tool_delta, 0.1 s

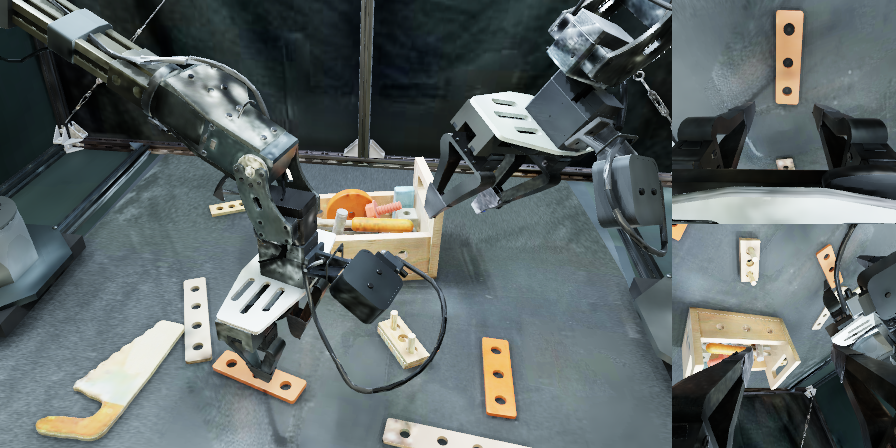R 114 257 416, -45 88 17, -79 -30 -53, 60. L -55 413 388, 2 100 -2, 42 1 91, 58. Camera 480, 0 55 83, 100 0 0

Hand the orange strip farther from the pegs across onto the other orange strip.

R500500500500500500501 L499497512500503501499
